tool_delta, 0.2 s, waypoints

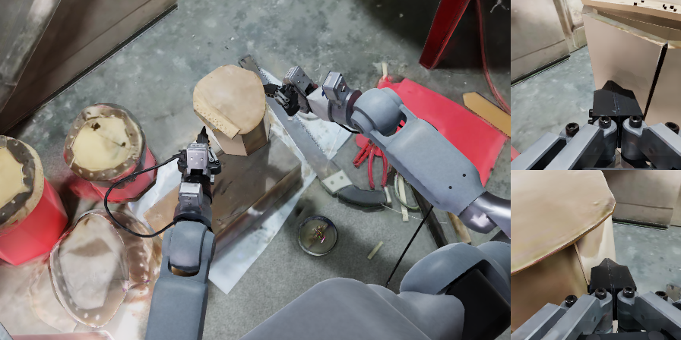R 9 1126 586, -79 45 42, 47 0 88, 0. L -113 1130 485, 4 31 95, 100 0 -4, 0. Camera 1452, 0 95 33, 100 0 0

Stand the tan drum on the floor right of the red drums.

R509503526508501499500 L511513526497501499500
